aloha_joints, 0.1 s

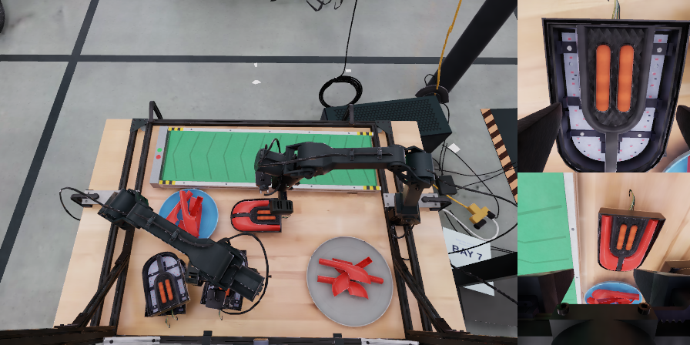R joints -5 109 94 -55 -2 -9, 36 -27 155, 1 35 -94, -100 -7 -4, 79. L joints -28 124 115 -81 6 70, -218 101 135, -10 4 -99, 15 99 3, 79. Camera -299 3 1034, 41 1 -91, 1 -100 0
[-0.491, 2.159, 2.013, -1.411, 0.107, 1.225, 0.99, -0.093, 1.910, 1.634, -0.968, -0.029, -0.164, 0.99]

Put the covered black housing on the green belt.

[-0.491, 2.159, 2.013, -1.411, 0.107, 1.225, 1.00, -0.076, 1.846, 1.491, -0.811, -0.013, -0.282, 1.00]
